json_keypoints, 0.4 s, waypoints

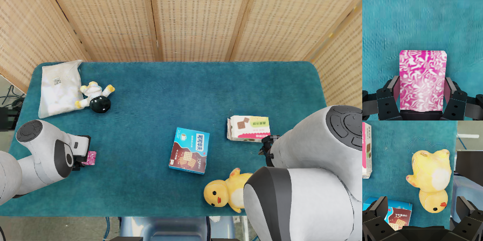R 327 -247 301, -2 -3 -100, -100 -3 2, 85. L 410 385 20, -1 -1 -100, -100 0 1, 53. Camera 240 -20 876, 37 1 -93, 2 -100 0
{"right": {"points": [329.5, -243.5, 421.2, 379.4, -244.8, 300.1, 274.5, -248.3, 302.4]}, "left": {"points": [411.8, 385.7, 139.9, 373.7, 384.8, 20.3, 447.1, 384.7, 19.5]}}

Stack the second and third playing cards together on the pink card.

{"left": {"points": [409.8, 384.8, 143.1, 371.9, 383.9, 23.5, 445.4, 383.9, 22.8]}}
